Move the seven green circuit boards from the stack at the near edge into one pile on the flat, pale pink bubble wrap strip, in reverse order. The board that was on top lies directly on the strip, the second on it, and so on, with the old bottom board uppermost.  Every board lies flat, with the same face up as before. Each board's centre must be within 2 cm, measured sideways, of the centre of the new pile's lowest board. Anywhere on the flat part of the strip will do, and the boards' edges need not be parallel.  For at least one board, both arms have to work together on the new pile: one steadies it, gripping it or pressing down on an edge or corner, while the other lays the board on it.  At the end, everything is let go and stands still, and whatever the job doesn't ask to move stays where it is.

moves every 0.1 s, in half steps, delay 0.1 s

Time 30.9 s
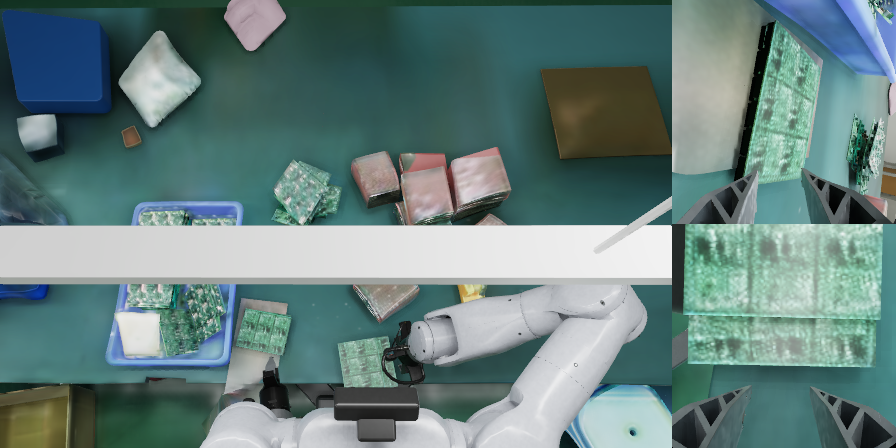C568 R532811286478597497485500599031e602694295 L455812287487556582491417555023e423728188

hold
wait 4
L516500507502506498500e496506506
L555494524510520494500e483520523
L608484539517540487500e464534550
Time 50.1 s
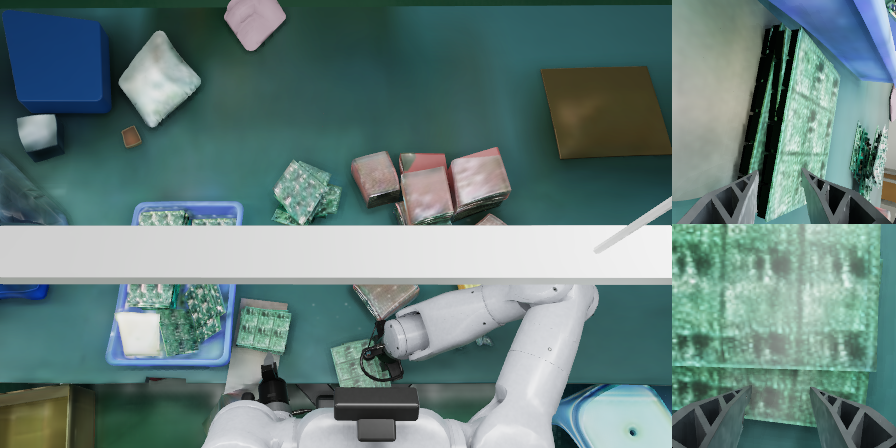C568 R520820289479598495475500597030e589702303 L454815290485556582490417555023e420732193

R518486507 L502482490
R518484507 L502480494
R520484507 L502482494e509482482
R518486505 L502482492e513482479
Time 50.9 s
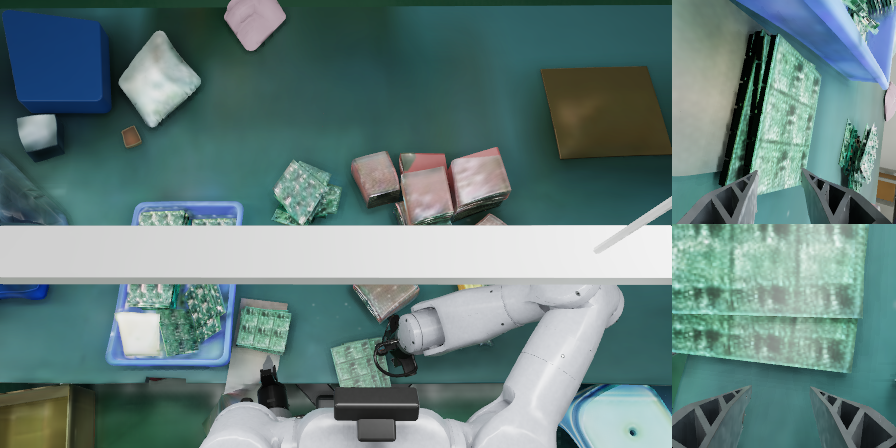C568 R527815291479598495475500597030e595696300 L454809288485556582490417555023e420727189

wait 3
L512500501500504500500e494504506
L544502508506516496500e487516519
L589504514514532493500e478530537
L619506511520546491500e468542555
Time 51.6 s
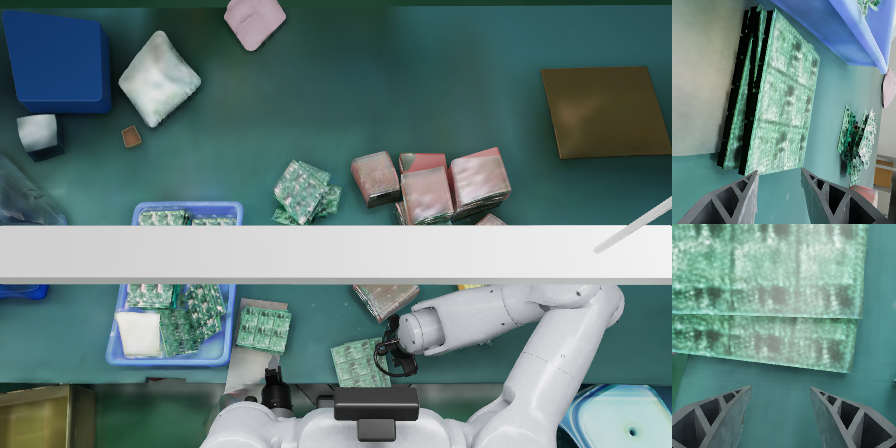C568 R527815291479598495475500597030e595696300 L460809289492553584493415553023e418728192

L636506496522558489500e459544572
L633510474524564493500e456540584
L618514451524568495500e454532592
L589522432520570497500e456520592
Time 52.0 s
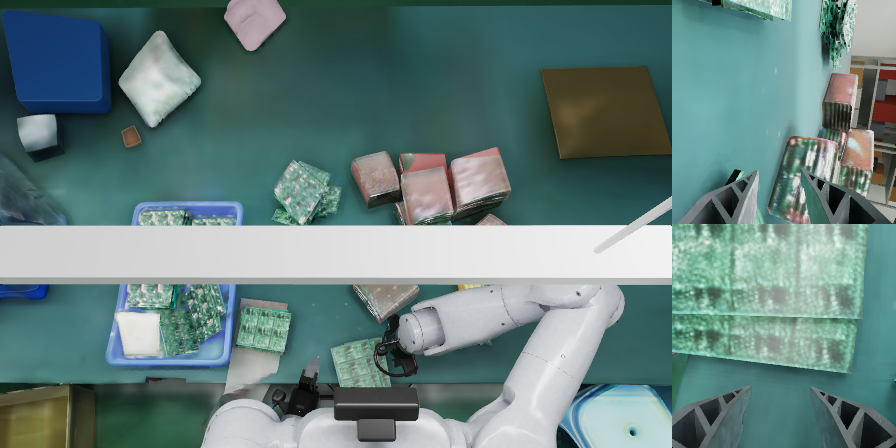C568 R527815291479598495475500597030e595696300 L484810287526540588504409540023e412735203

L552530420516566501500e458508588
L516536417512558503500e464498580
L493534426508548504500e469492567
L480530445506536506500e476490551
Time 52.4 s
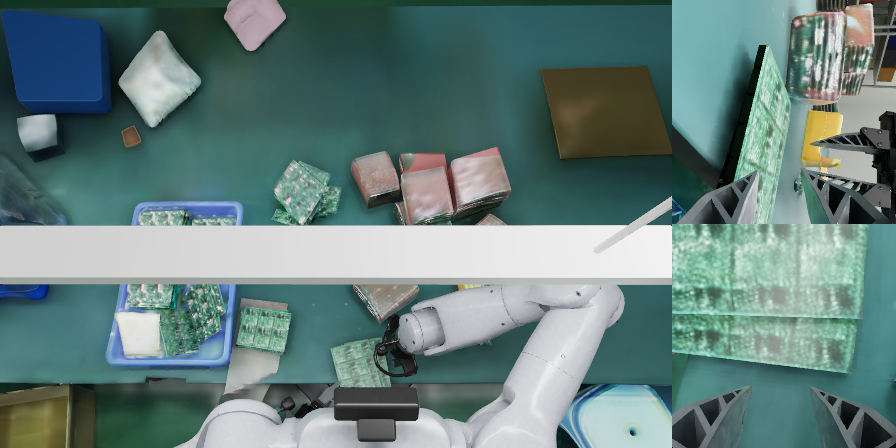C568 R527815291479598495475500597030e595696300 L496815270567529568518404523023e403737221

L483518467502522504500e487492531
L491508488500510502500e495496512
hold
hold
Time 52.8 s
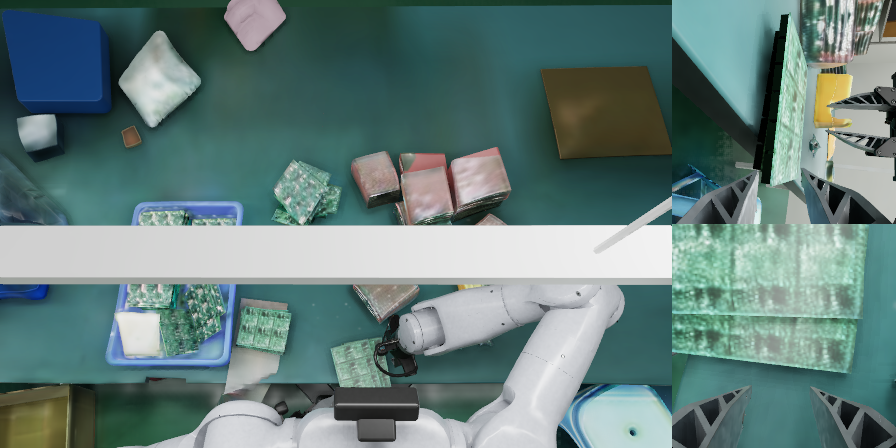C568 R527815291479598495475500597030e595696300 L494818264575529559523404518023e400736227

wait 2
L504508504
L508516508
L513518511
L515516513500502500500
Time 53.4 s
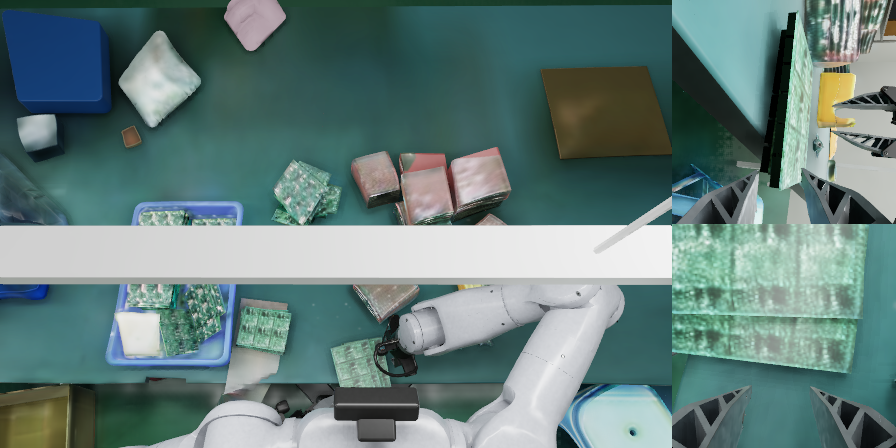C568 R527815291479598495475500597030e595696300 L494820264575530559523405518023e401737227

L517510515
L519502517
L521500515
L521498515
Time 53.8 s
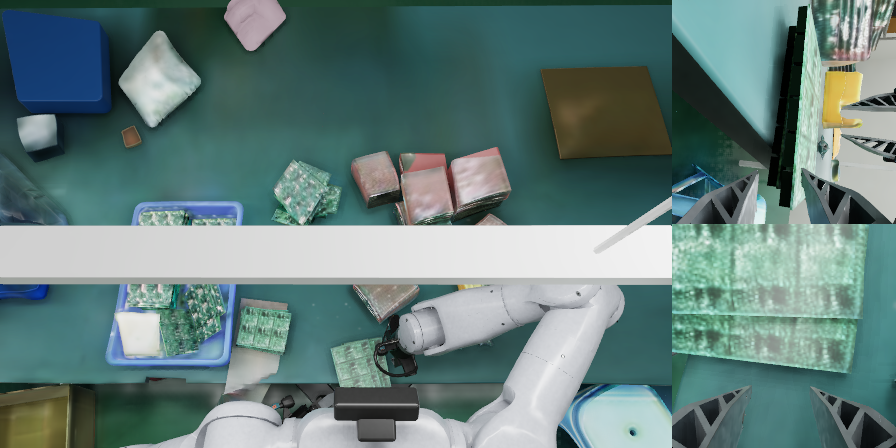C568 R527815291479598495475500597030e595696300 L498823267576530558524405518023e403740228

L515496511
L512496509
L512498507
L508488506508500490500
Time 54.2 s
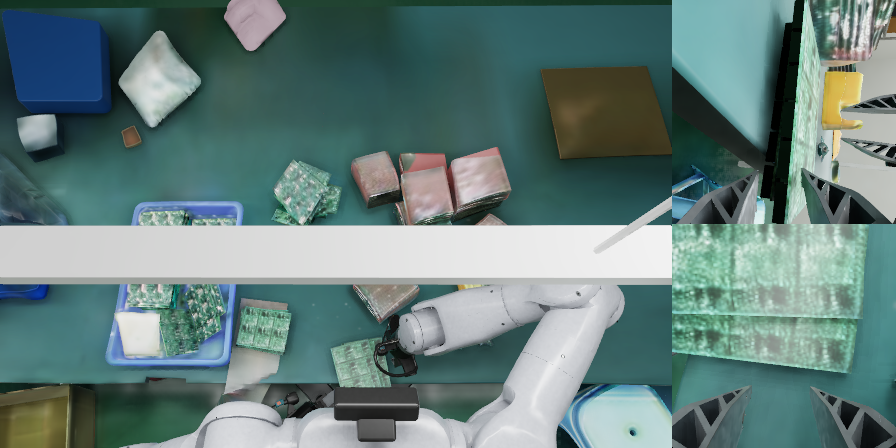C568 R527815291479598495475500597030e595696300 L500823269576530558524405518023e404741228

L504478504513500483500
L500482502509500488477
L502482502508500490477
L502478502504498494490
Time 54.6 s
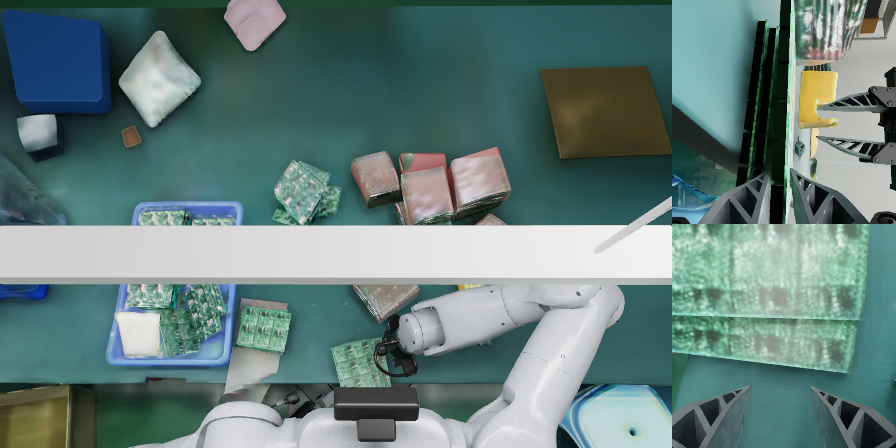C568 R527815291479598495475500597030e595696300 L501818269578519559515402511009e405743228

L502482502500498500494
L500480502500500500494
L500482500500500500494
L500490500
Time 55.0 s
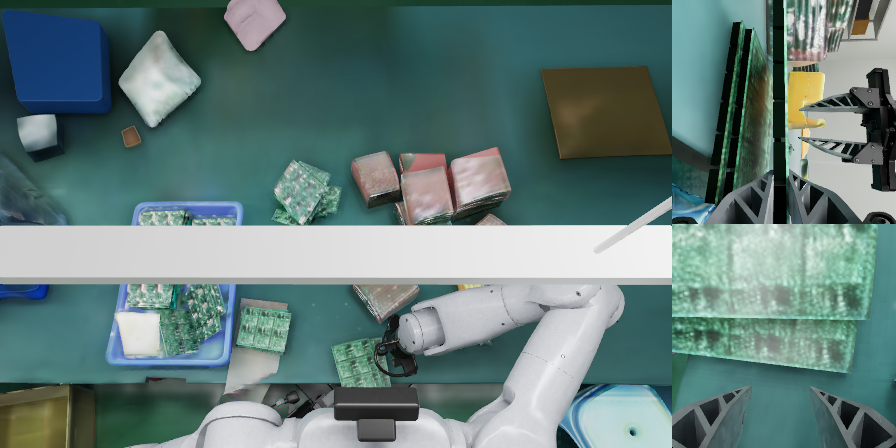C568 R527815291479598495475500597030e595696300 L501815270578517560514402511007e404742228

L502494498
hold
hold
L499494512502494500494e502502494
L488482543502474500494e505502482
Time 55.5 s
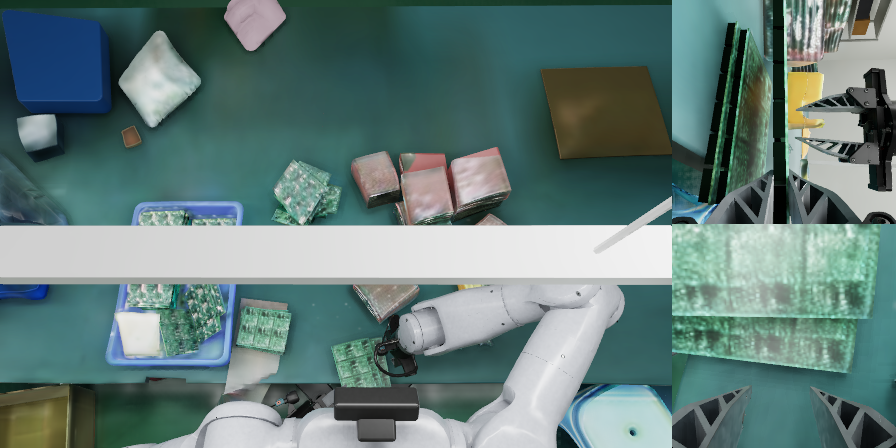C568 R527815291479598495475500597030e595696300 L501814270578518561514402510007e404741227

L467468580504450500494e510502466
L440458597502432502494e516500451
L404460596496422506494e517494441
L375466578492416510494e519486435
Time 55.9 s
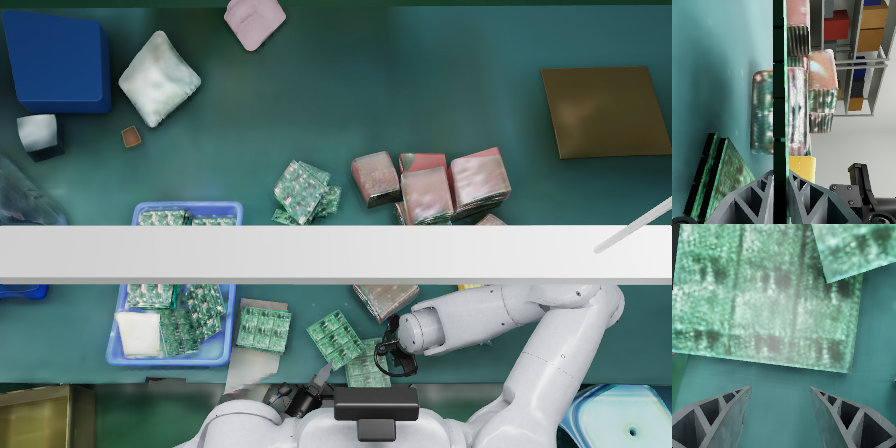C568 R527815291479598495475500597030e595696300 L490808287548518586513402514007e406741221

L358474550489418513494e519484435
L363482520485428513494e517480441
L384486499484444511494e512480453
L430492491490466504494e509484472
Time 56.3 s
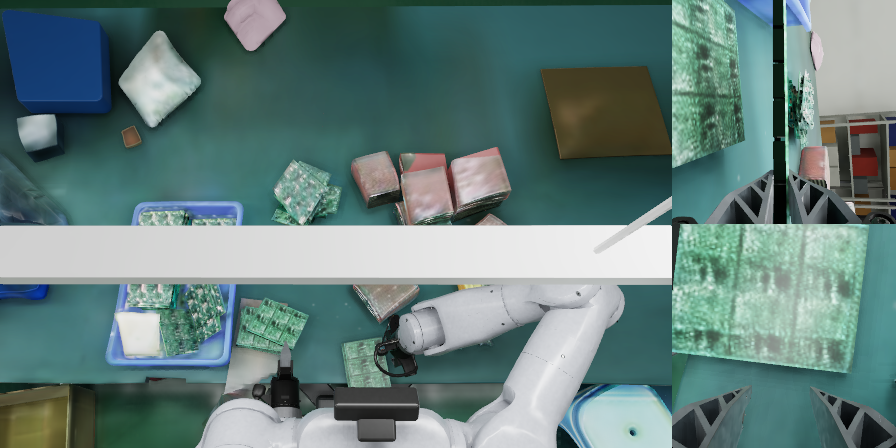C568 R527815291479598495475500597030e595696300 L465804297498527596512404527007e409738210

L474496495496488502494e503494488
L494498498
hold
hold
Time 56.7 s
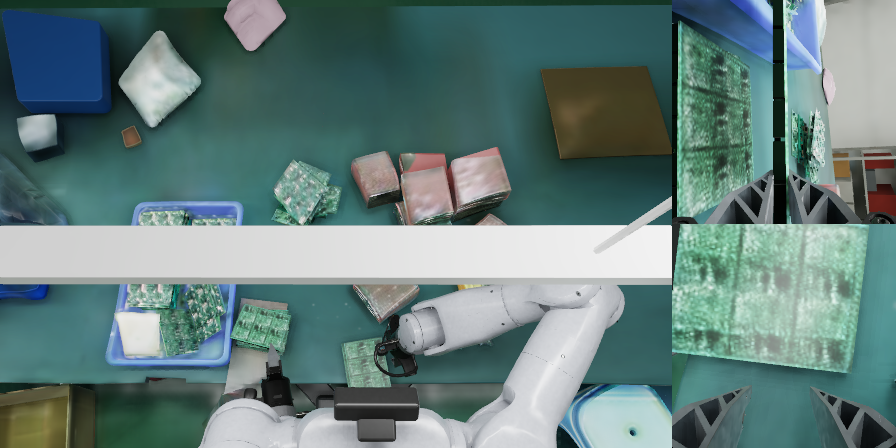C568 R527815291479598495475500597030e595696300 L456803296484532594510406533007e410736206

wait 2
R500508500500504500500 L500506500
R502516502500506500500 L500514500
R504520504498508500500 L500520502
R504520504500508500500 L500520502e531510473
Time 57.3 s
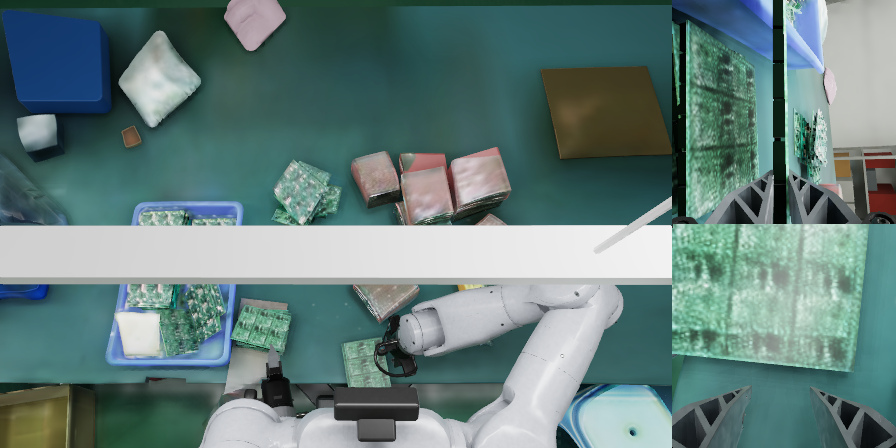C568 R528817291478598495478500597030e595697300 L456805295484532594510406533007e411737205

R502520504500508500500 L500520502e535508466
R502520502500508500500 L494522496
R502520504500508500500 L498518498
R504520502500508500500 L500514500
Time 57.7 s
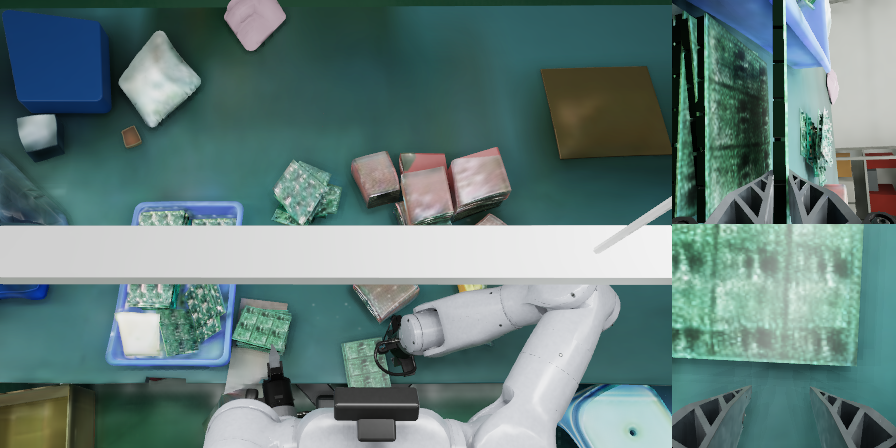C568 R528820291478598496483500599030e596700300 L456809296484532594510406533007e416738202

R498516502 L498512500492498492518e513496481
R492510498 L498514500481496487518e505484480
R484504499 L494512496477494485513
R478502499500498500500 L498508500479496483500
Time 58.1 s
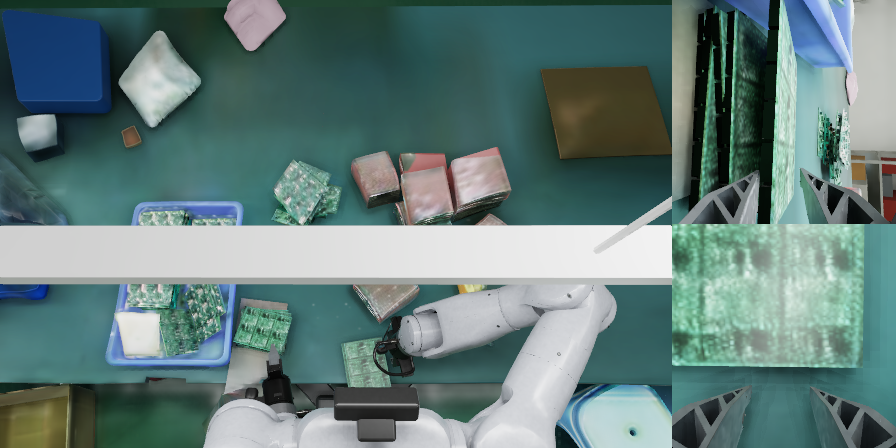C568 R528823292478597497486500599030e596703300 L456812295485539591505408540022e417737199

R476502499500492500500 L498508500479496485500
R476502501500488500500 L498508500477496485500e494484492
R476500501500488500500 L500506500488498491500e509492484
R474500501500488500500 L496504500
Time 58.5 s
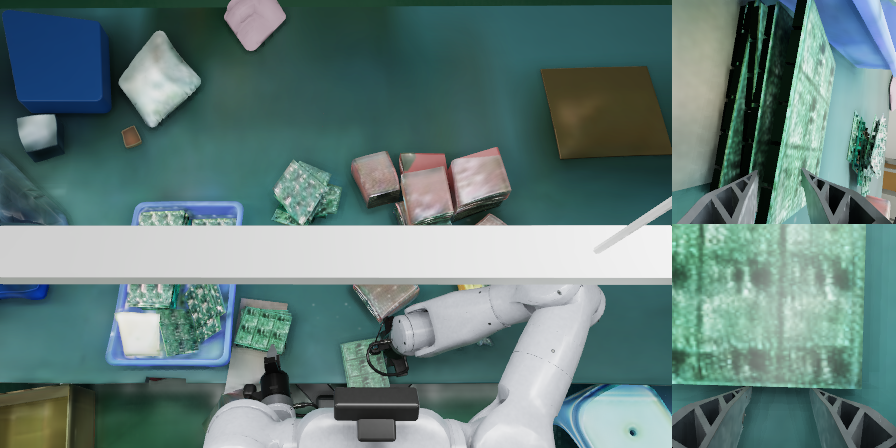C568 R524823291478598496482500598030e592704302 L456814295488555582493417555023e414734200

R474500501500488500500 L500508490
R472500501500488502500 L501504486
R472500499500488502500 L503502482e517492477
R474500499500488500500 L503502480e521490473
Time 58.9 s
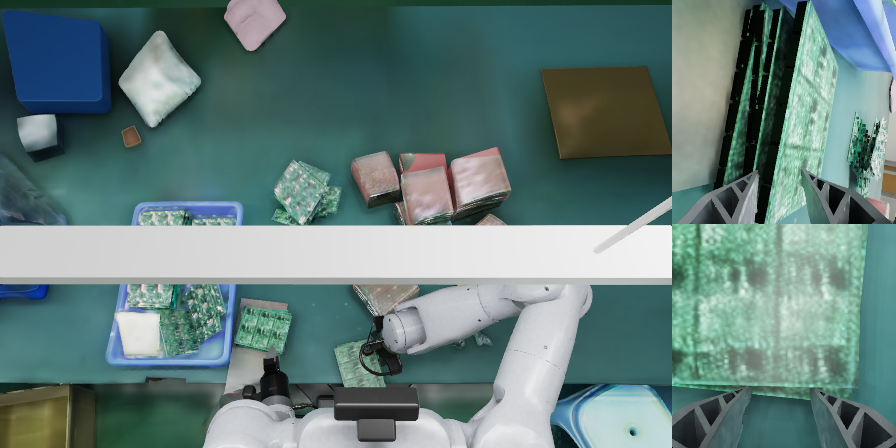C568 R520823292478597494474500597030e587704304 L455814294488556582492417555023e415734198

R474500497500488500500 L499504482
R474500497502488500500 L499502486
R490494500500492500500 L502502490
R506490504 L502502490
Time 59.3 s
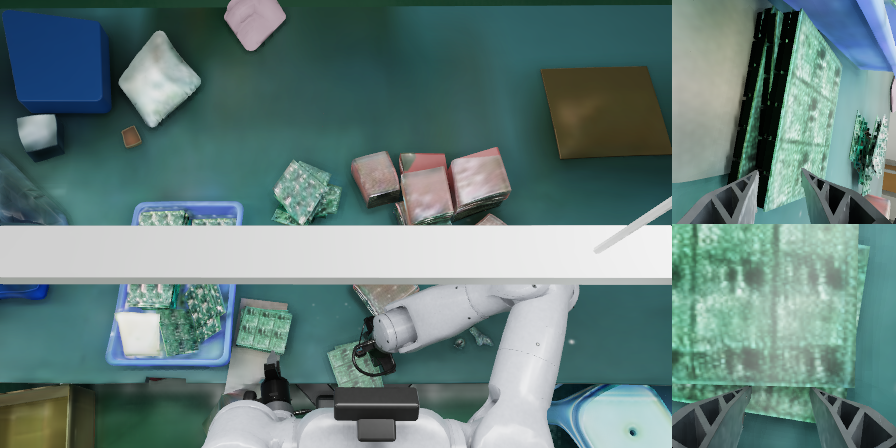C568 R515823291479597492466500594030e582704307 L456814291488556582492417555023e418732194

R508492508 L502502492e517496483
R512492505 L501496488e519490479
R516488503 L497492484
R520486507 L501488486
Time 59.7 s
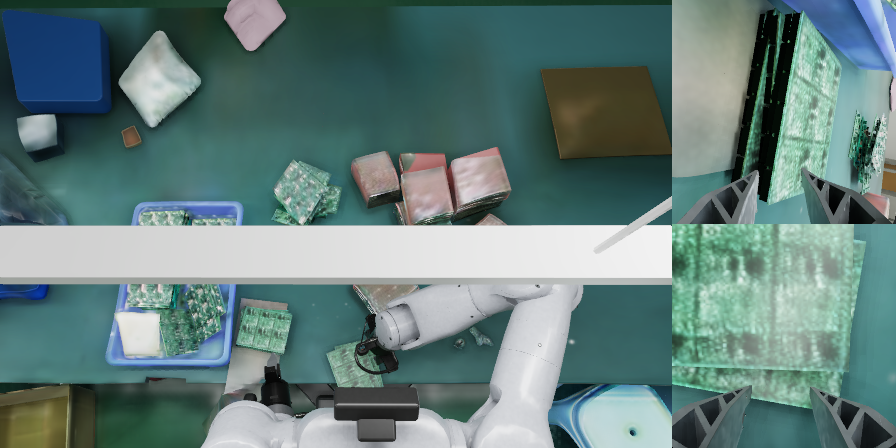C568 R517821292479597492465501594030e583701306 L456814289488556582492417555023e420730192

R518486507 L502484490
R518486507 L502480492
R518486507 L500480492e507482484
R518486507 L500482492e509482484
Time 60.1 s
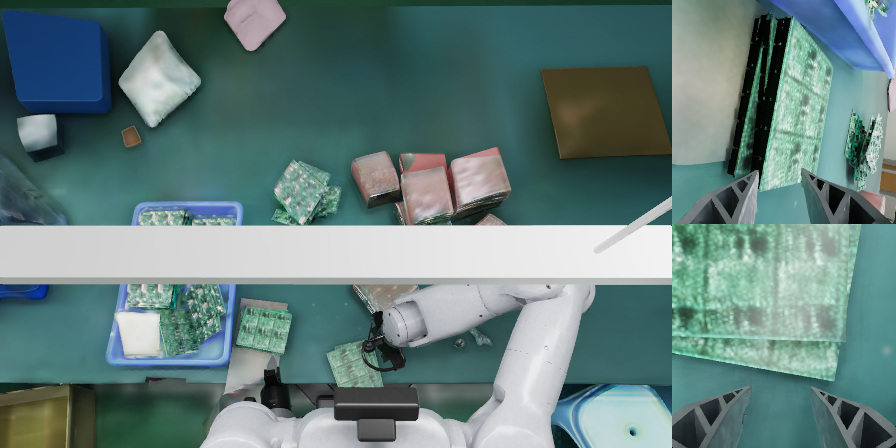C568 R521819294479597491465501594030e586698305 L457810288488556582492417555023e419727190

R518486507 L500484492
R512490503 L500490496
R504496502 L500496498
hold
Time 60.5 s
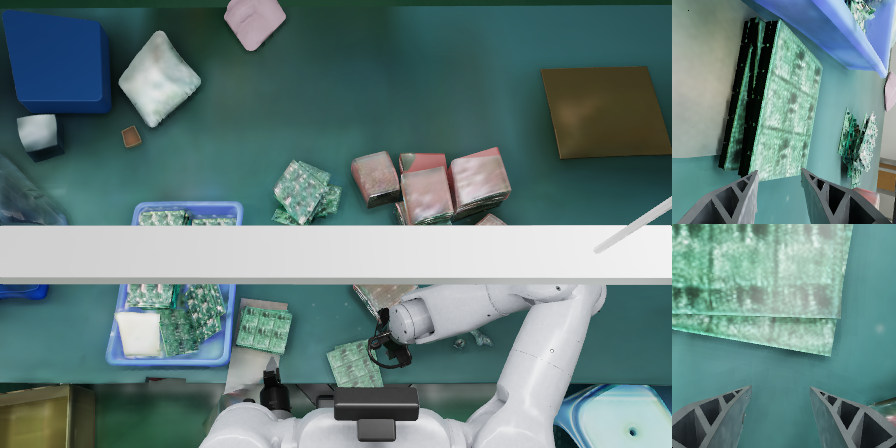C568 R523817295479597492465500594030e588695304 L457807287488556582491417555023e420725188

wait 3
L512502501502504500500e496504504
L544506506506516498500e489518519
L585510510514532491500e478532537
L619510509520546489500e468544555
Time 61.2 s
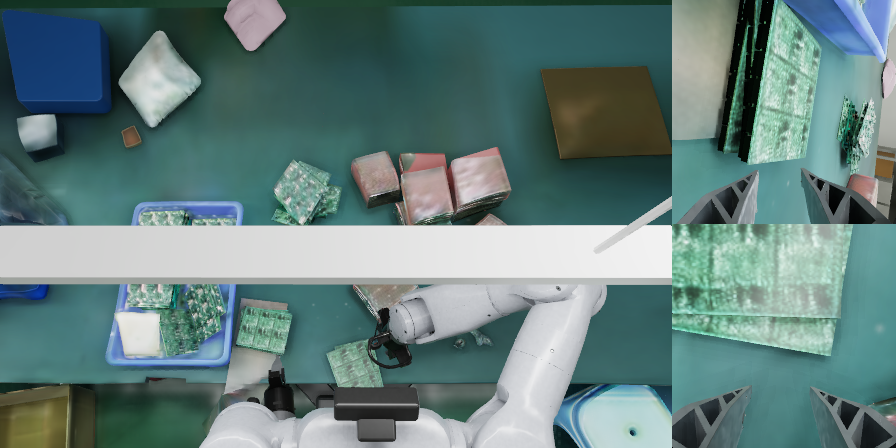C568 R523816295479597492465501594030e588695304 L463808287495553585494415553023e418727191

L632514494522556491500e461548572
L633516472524564491500e458546586
L612522449524570493500e454536592
L581530432520570495500e456524596
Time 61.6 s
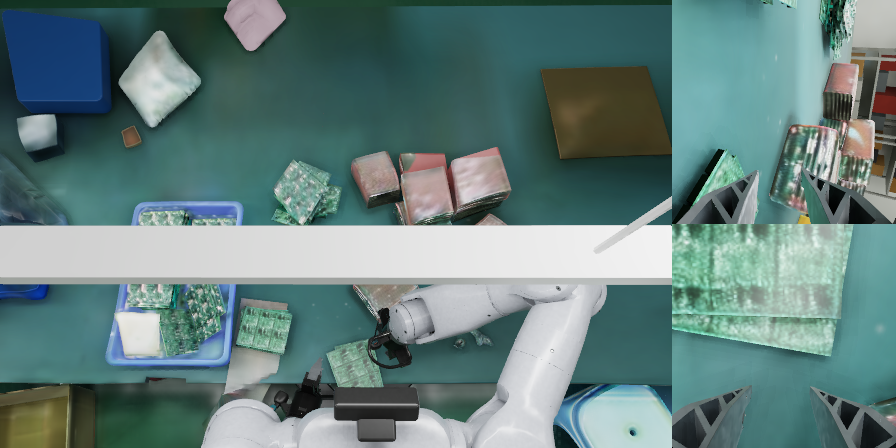C568 R523816295479597492465501594030e588695304 L489810284535538586506408538023e411735205

L543540422516566499500e458512592
L509542422512558503500e464502584
L483542433508548508500e471494569
L474534449506536506500e478492551
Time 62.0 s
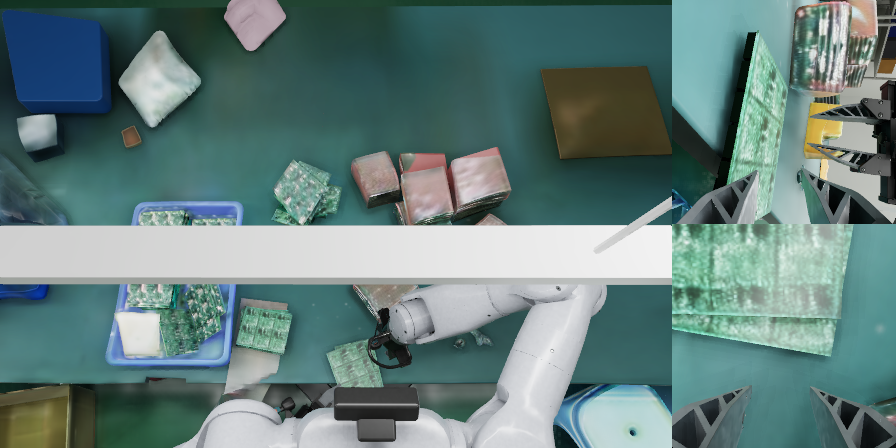C568 R523816295479597492465501594030e588695304 L497817268569529566519404522023e403738222

L477522473502520504500e487494531
L489510488500508502500e495496512
hold
hold
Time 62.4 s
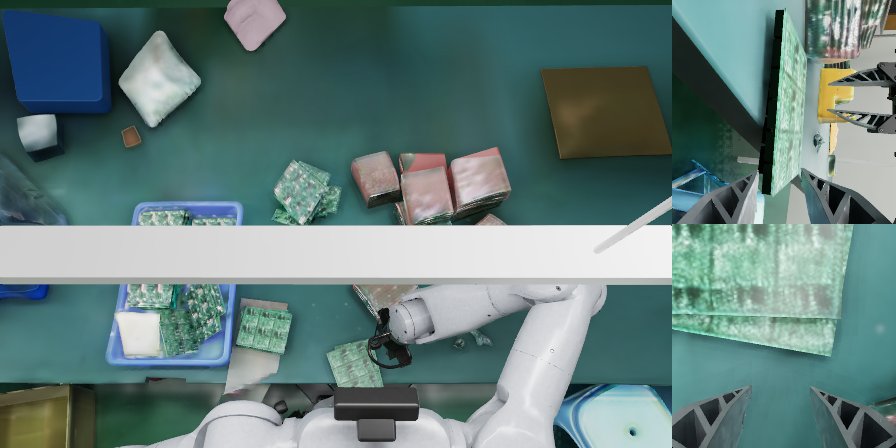C568 R523816295479597492465501594030e588695304 L493820263577530557524404518023e400736228

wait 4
R494506500 L500500500
R486512499 L498500500
R484514499502502500500
R484516499 L496500500
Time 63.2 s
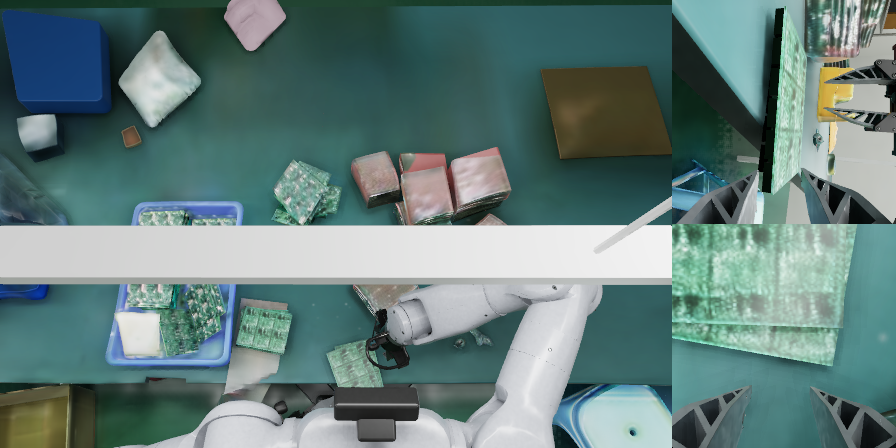C568 R522818294479597492465501594030e587697305 L493820263577529557523404518023e400736228

R484516499 L496500502
R484516501 L494500502500502500500
R484516501500502500500 L494500502
R484516501 L496500502
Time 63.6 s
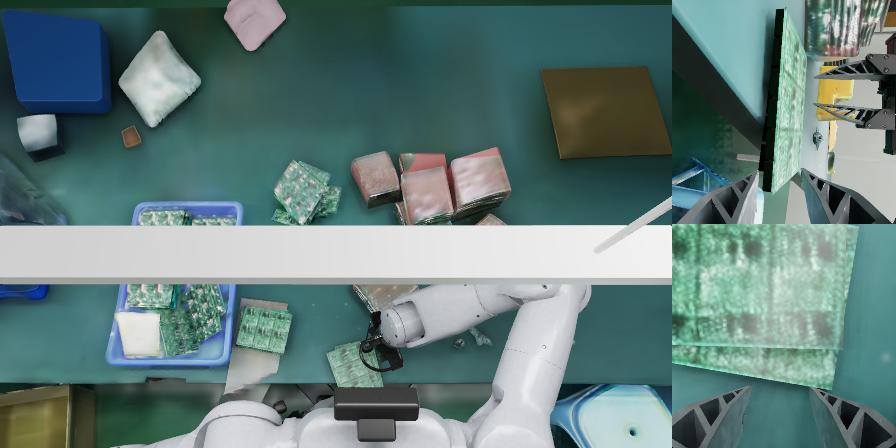C568 R518821294479597492465500594030e585700306 L493820263577529556524404518023e400736228

R488512501 L498500502
R490510500 L496500502
R488506499 L494500502
R484502497 L494500502
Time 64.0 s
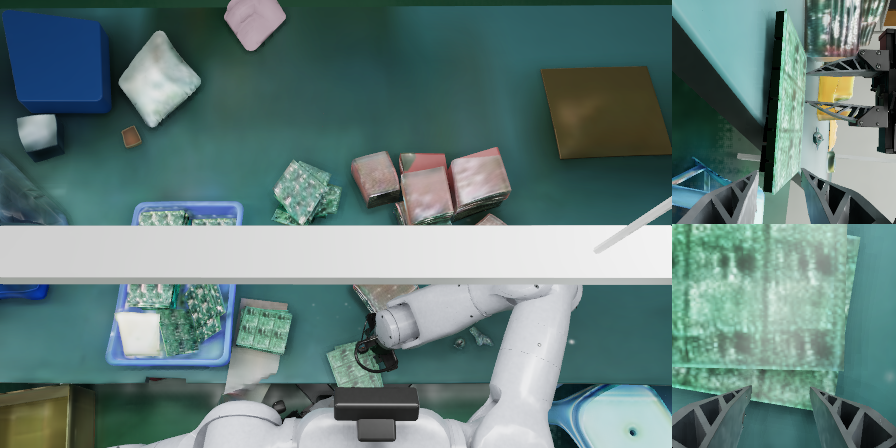C568 R516823293479597492466500594030e582703307 L492820263578529556524404517023e400736228

R482502499500496500500 L496500502500502500500
R482502501500492500500 L496500502
R480500503502490500500 L494500504
R480500501502488500500 L496500502
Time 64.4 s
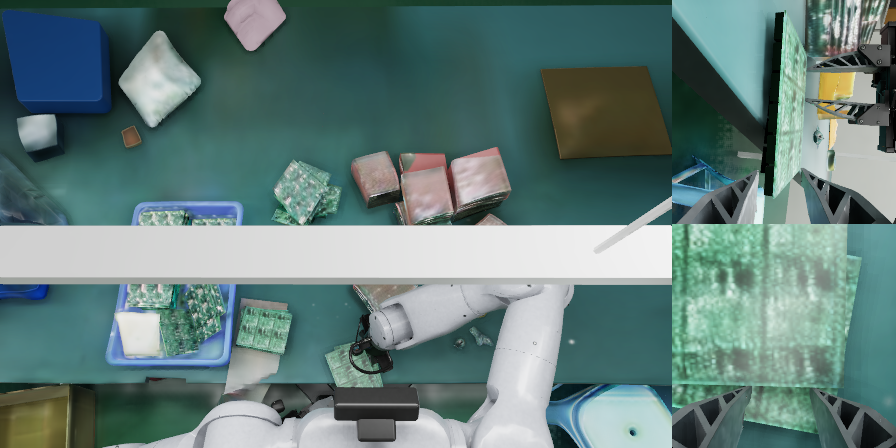C568 R513823292479597491463501593030e579703308 L492820263578529555524404517023e399735229

R480500501500488500500 L496500502
R480500501500488500500 L496500502
R492496506502494500500 L496500502
R504492510
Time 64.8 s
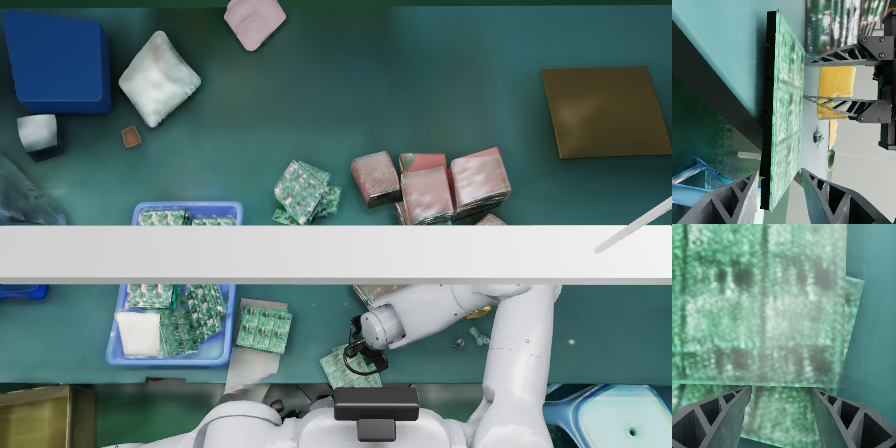C568 R509823292480597489455501589030e575703309 L491820263578529555524404517023e399735229

R510492510 L498500502
R512492507
R510494508 L498500500
R510494508
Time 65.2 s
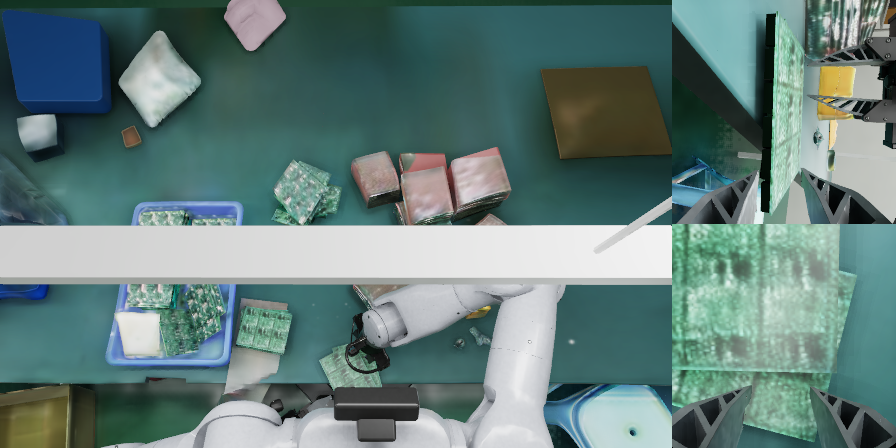C568 R510821293480597490455500589030e576701309 L491820263578529555524404517023e399735229

R510494508 L498500500
R510494508
R508494506 L498500500
R508496506
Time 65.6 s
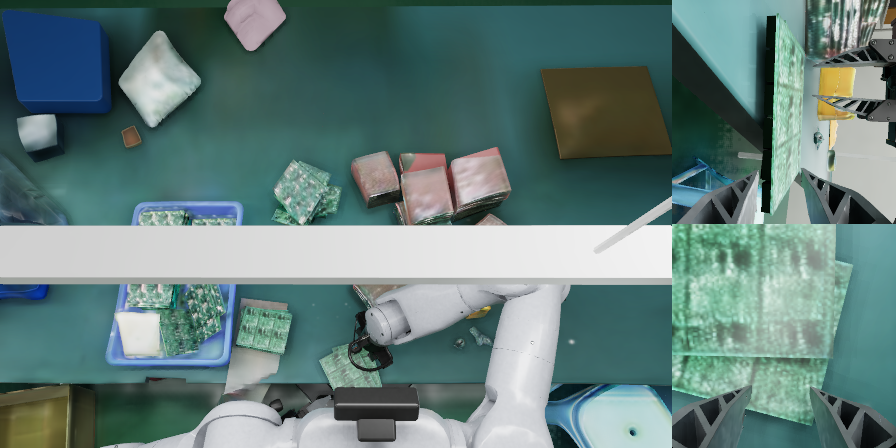C568 R512820294480597490455500589030e577700308 L491820263578529555524404517023e399735229

R508496506
R508496506
R506496504
R506496504 L498500500500502500500
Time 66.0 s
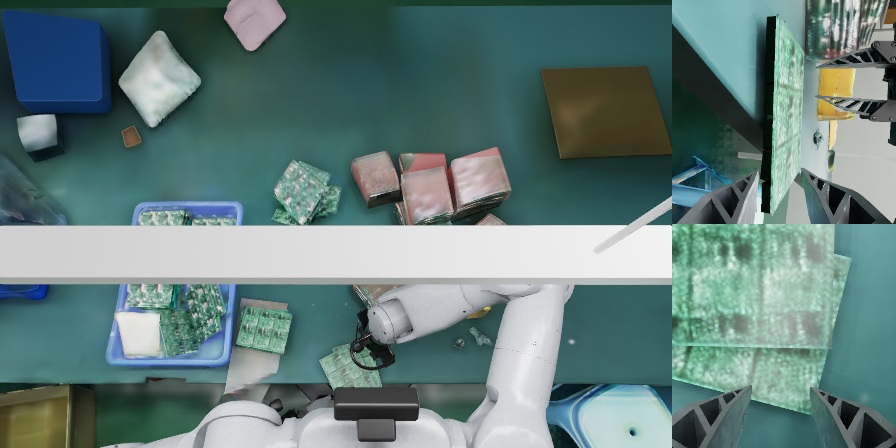C568 R513819294480597490455500589030e578699308 L491820263578529555524404517023e399735229

R508496506
R508496506 L498500502
R508496506
R508494506 L498500502
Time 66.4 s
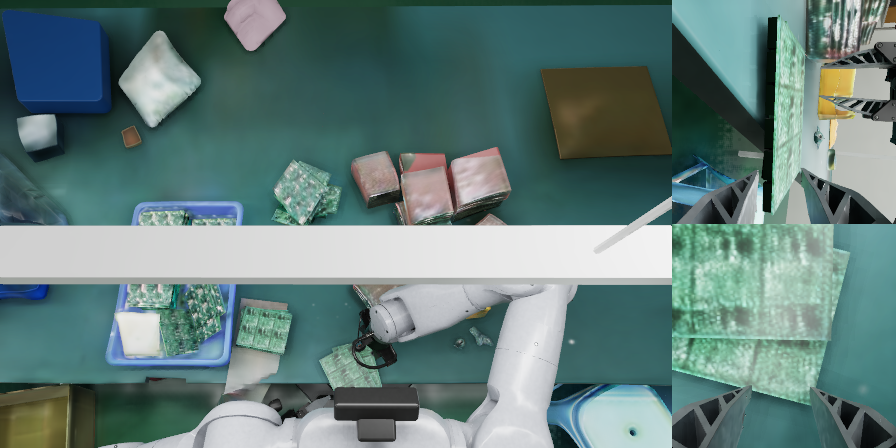C568 R514818295480597490455500589030e579698308 L490820263578529555524404517023e399735229

R508496506
R504498504
hold
hold
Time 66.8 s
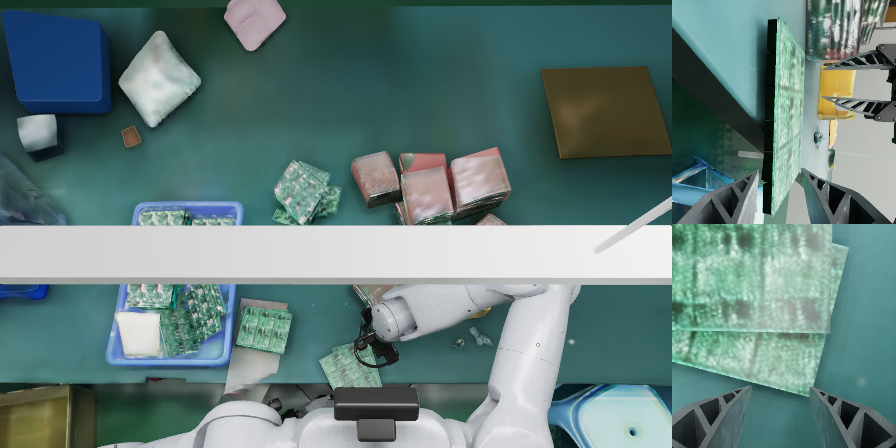C568 R515818295480597490455500589030e580697308 L490820264578529555524404517023e399735229

hold
L504508502
L506516504
L512516507
L514514507500502500500
L517508511
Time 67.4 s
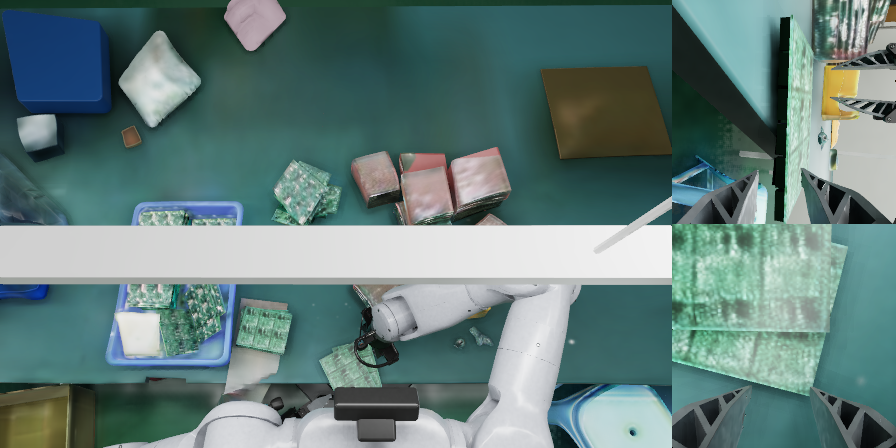C568 R515818296480597490455500589030e580697308 L491823264579529554524404517023e400737229

L519504511
L514500507
L514498507
L514500507
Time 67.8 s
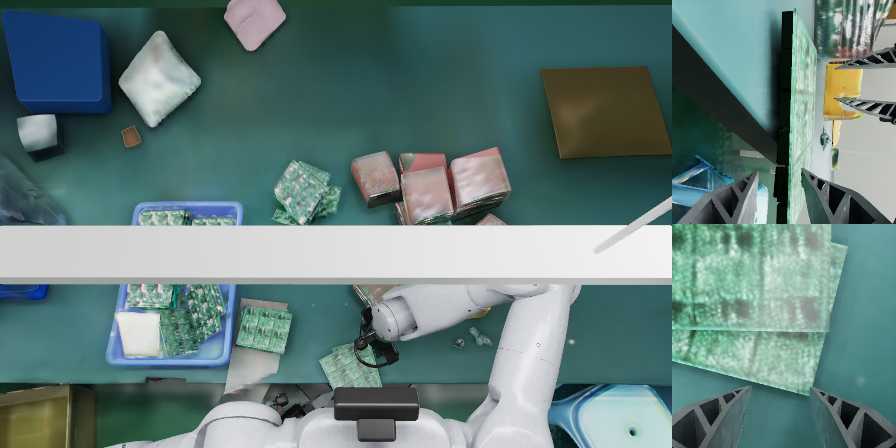C568 R515818296480597490455500589030e580697308 L494824266579530554525405517023e401739229

L516498507
L514498507
L514498507
L510498504
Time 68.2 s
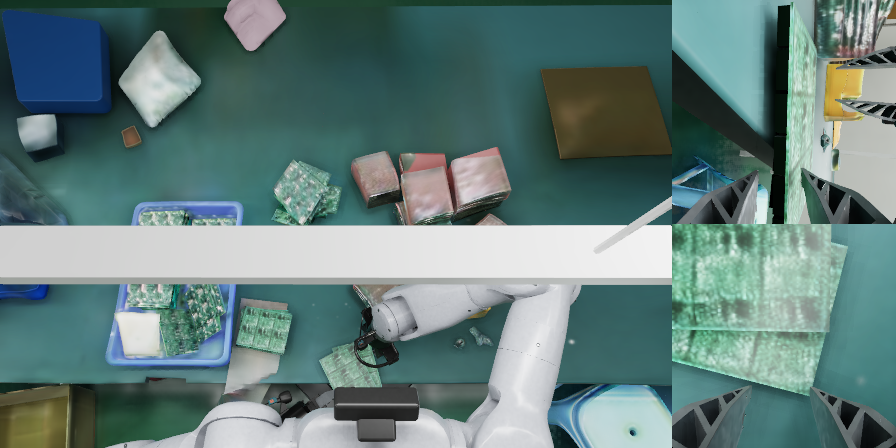C568 R515818296480597490455500589030e580697308 L496824268579530554525405517023e402740230

L506490502506500492500
L502482500511500483500
L500482500513500481477
L502482500511500483477
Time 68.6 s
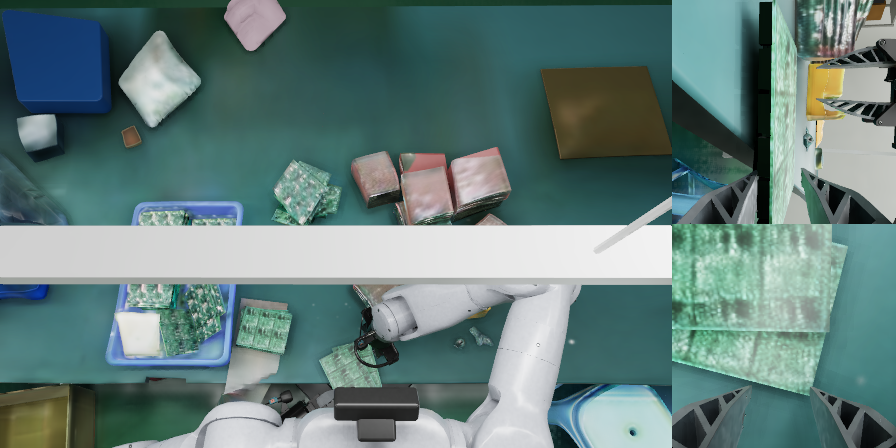C568 R515818296480597490455500589030e580697308 L497821268581522555518403513023e403741229

L504484500509500486490
L502486500509500486494
L502492502506500492494
L502500502502498498494
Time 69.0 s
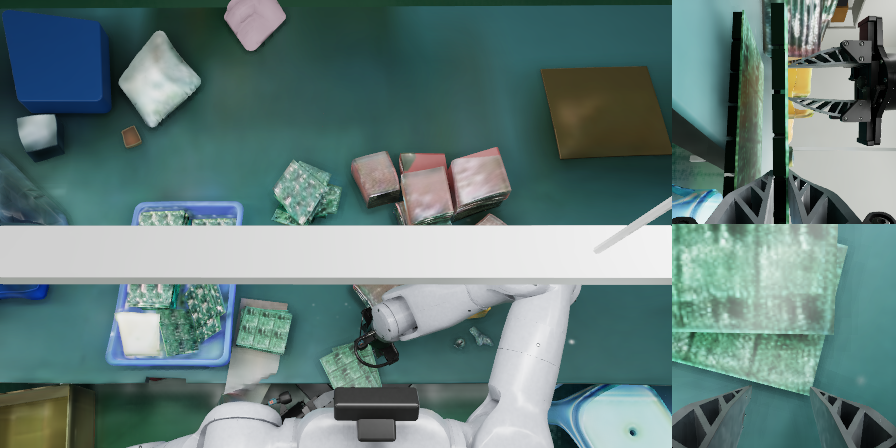C568 R515818296480597490455500589030e580697308 L497818268583508556506400505007e406745228

hold
hold
hold
hold
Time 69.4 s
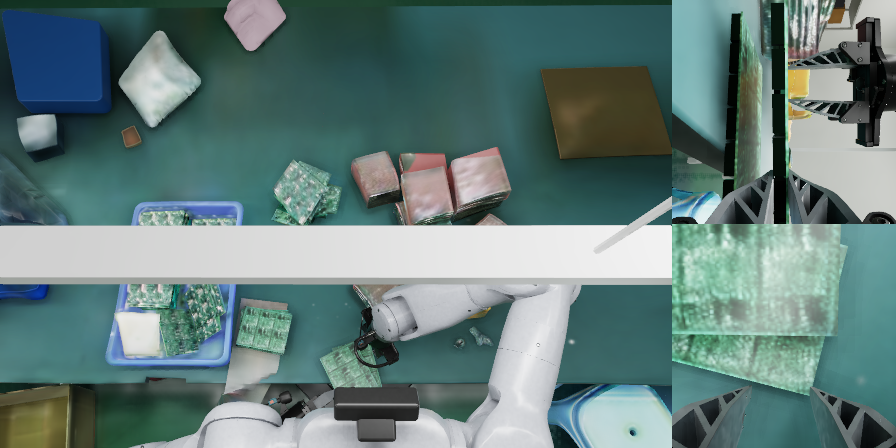C568 R515818296480597490455500589030e580697308 L497818268582507556506400504007e407745228

L498496504500498500494e498498500
L487486523500488500494e494494500
L472474547500476498494e488486503
L457466562500466498494e484482503
L443460571500460500494e480476505
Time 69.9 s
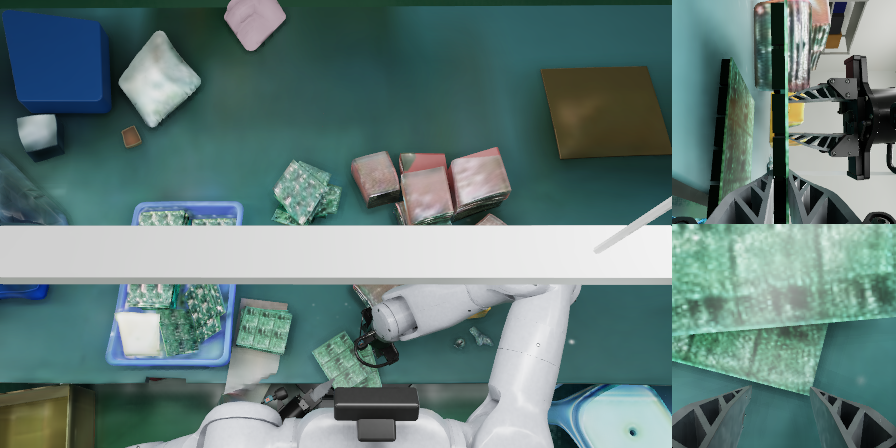C568 R515818296480597490455500589030e580697308 L493814276574507567505400504007e405743229

L431458571496456500494e476470505
L421460568492452502494e474466507
L415464560490450504494e474464507
L416472546486454507494e476464509
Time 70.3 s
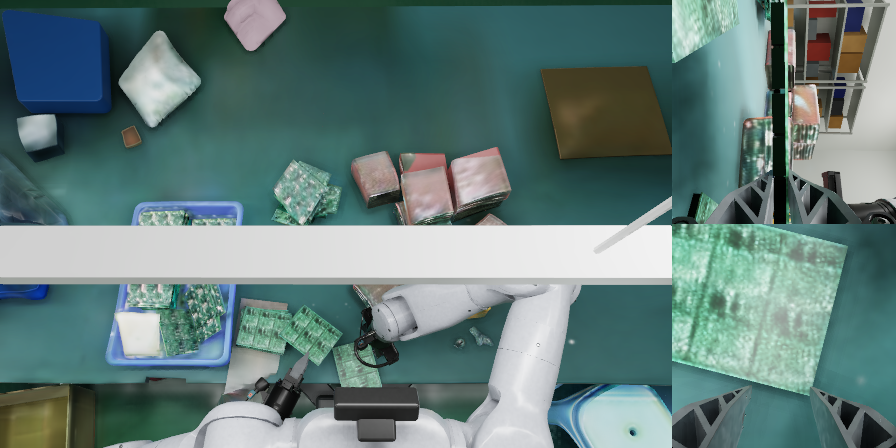C568 R515818296480597490455500589030e580697308 L476807291546511588504401510007e401738230

L419482532482458509494e476464509
L427488517480462509494e480466509
L438492505480468509494e482470507
L450494498482476509494e486474507
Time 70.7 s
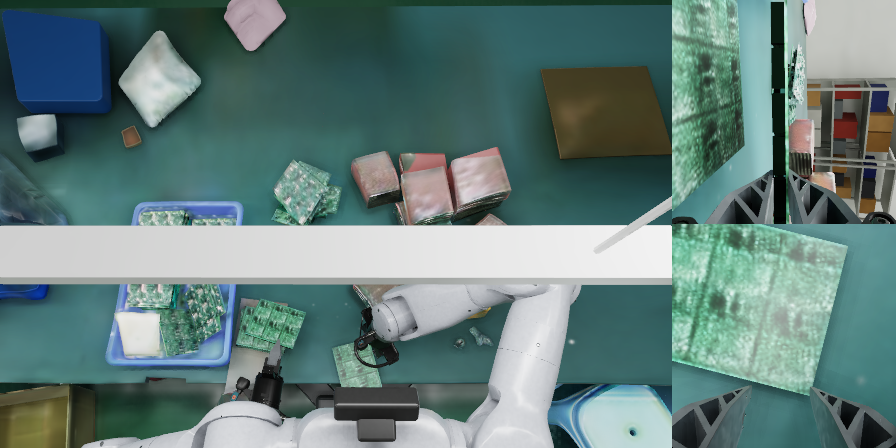C568 R515818296480597490455500589030e580697308 L459804298515525596506403524007e396731231

L466496496486482505494e488480507
L480496497492490502494e494488504
L496498498e496494502
hold
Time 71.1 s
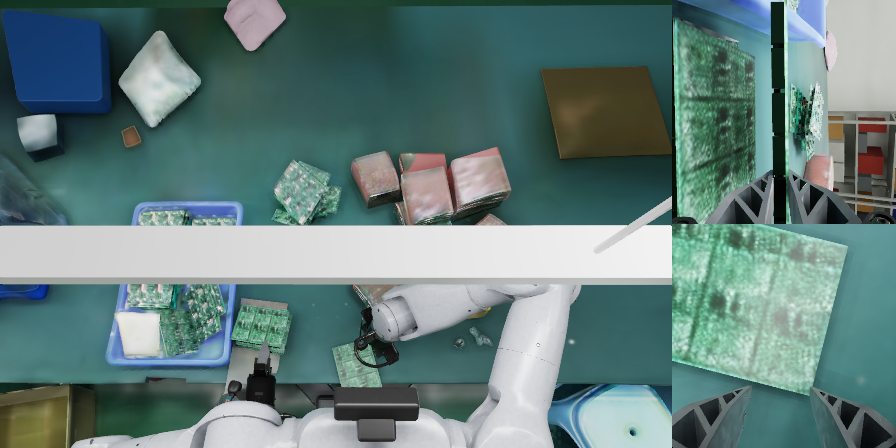C568 R515818296480597490455500589030e580697308 L453803297503533594506406533007e395728232

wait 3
L500508498
L500514498
L500516500
L502516500
